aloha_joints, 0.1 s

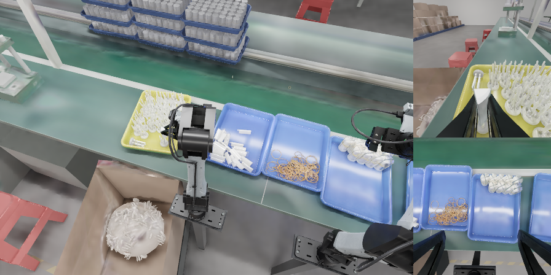R joints -12 78 98 -83 -7 -11, 282 -268 312, 47 3 -88, 3 -100 -2, 98. L joints 13 104 52 -38 -79 -90, 236 455 121, -23 95 -19, 97 23 -1, 16. Camera -234 107 923, 52 18 -84, 33 -95 -1
[0.228, 1.819, 0.908, -0.671, -1.375, -1.572, 0.16, -0.209, 1.355, 1.709, -1.449, -0.120, -0.198, 1.00]

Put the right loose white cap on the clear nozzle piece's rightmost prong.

[0.230, 1.816, 0.907, -0.685, -1.360, -1.579, 0.12, -0.209, 1.355, 1.709, -1.449, -0.120, -0.198, 1.00]
